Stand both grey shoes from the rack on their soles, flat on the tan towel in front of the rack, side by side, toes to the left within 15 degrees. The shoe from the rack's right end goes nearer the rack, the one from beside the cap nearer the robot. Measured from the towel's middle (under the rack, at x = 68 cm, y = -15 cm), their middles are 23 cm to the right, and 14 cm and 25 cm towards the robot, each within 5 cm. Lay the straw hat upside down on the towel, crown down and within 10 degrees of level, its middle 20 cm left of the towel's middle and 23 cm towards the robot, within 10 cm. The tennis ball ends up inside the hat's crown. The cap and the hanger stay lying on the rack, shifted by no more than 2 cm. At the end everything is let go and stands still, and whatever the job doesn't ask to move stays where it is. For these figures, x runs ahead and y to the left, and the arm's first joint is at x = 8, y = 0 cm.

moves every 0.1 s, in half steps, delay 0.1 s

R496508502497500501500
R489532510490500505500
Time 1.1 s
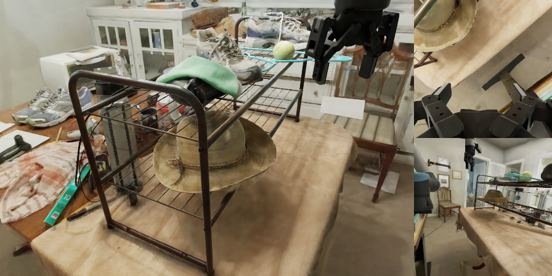C530 R556545366498600501596502529085

R478566517478502513500
R470600526469504521500
R464622532461508530500
R466632538457512540500
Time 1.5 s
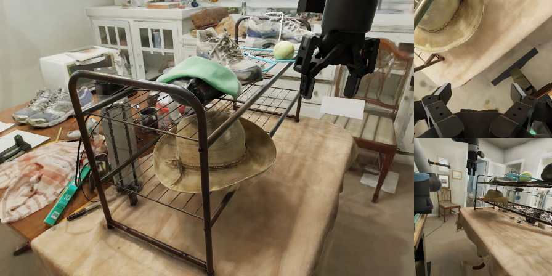C530 R552556370488599488595514527085

R466632540458516547500
R471624543461520553500
R476610547467524557500
R484592549474530562500
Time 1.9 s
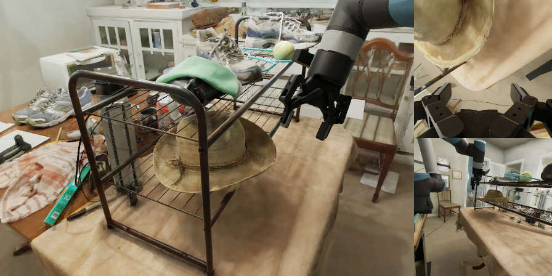C530 R546578378458585468588547510085

R492572549483532560500
R497554547488532554500
R503538542494530545500
R504526533495526535500
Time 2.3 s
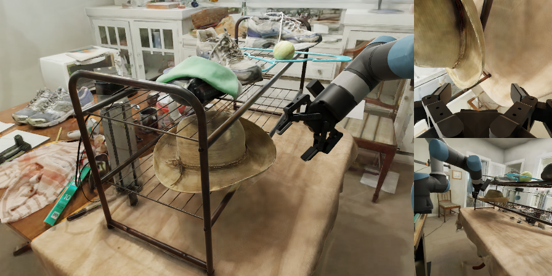C530 R544590387426561472565575489085

R505516519496516521500
R503508507498508508500
R502504497
R500502496
